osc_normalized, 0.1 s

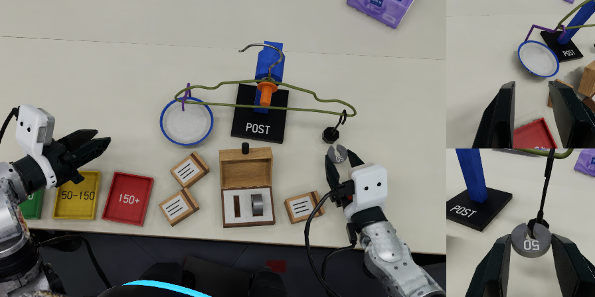R 352 -138 69, 84 47 -27, 49 -87 4, 34. L 256 244 132, 79 -44 -43, -29 -89 36, 29. Camera 82 -9 712, 34 10 -94, 27 -96 0

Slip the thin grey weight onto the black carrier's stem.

[0.018, -0.007, -0.003, 0.011, 0.000, -0.010, 0.44, 0.000, 0.000, 0.000, 0.000, 0.000, 0.000, 0.28]
